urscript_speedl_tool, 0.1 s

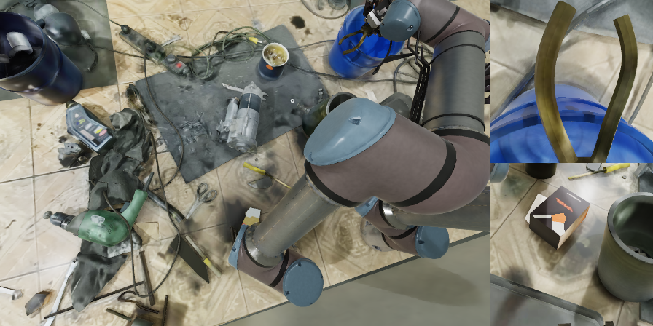R 670 488 319, -53 83 -17, -57 -20 80, 23. L 488 537 596, 18 93 33, -64 -15 75, 30. Camera 781, 11 97 20, 99 -11 0

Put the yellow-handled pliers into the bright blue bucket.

speedl(in_tool([-0.059, -0.048, -0.070, -0.25, 0.19, 0.00]), a=5) # right
rq_move(190) # right
speedl(in_tool([-0.235, -0.005, 0.091, -0.11, -0.19, 0.12]), a=5) # left
rq_move(255) # left
